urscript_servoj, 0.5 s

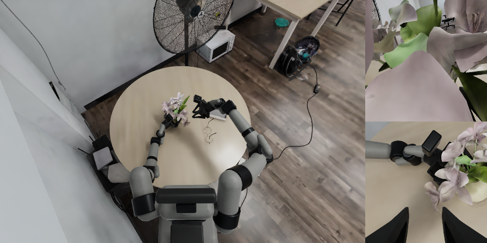R joints -46 39 -36 -93 27 32 -70, 516 -50 217, -6 78 -62, 98 -8 -20, 36. L joints -10 2 -3 -58 -3 -35 -43, 607 51 74, 67 -74 5, -72 -66 -23, 69. Camera -82 -3 1201, 49 2 -87, 0 -100 -2
servoj([-0.7954, 0.6874, -0.6201, -1.6149, 0.4729, 0.5663, -1.2290]) # right
rq_move(152) # right
servoj([-0.1673, 0.0374, -0.0473, -1.0180, -0.0465, -0.6055, -0.7427]) # left
rq_move(60) # left

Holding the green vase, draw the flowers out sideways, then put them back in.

servoj([-0.7492, 0.6397, -0.6880, -1.5920, 0.2477, 0.2936, -1.2042]) # right
rq_move(149) # right
servoj([-0.1633, 0.0434, -0.0506, -1.0192, -0.0431, -0.5932, -0.7477]) # left
rq_move(64) # left
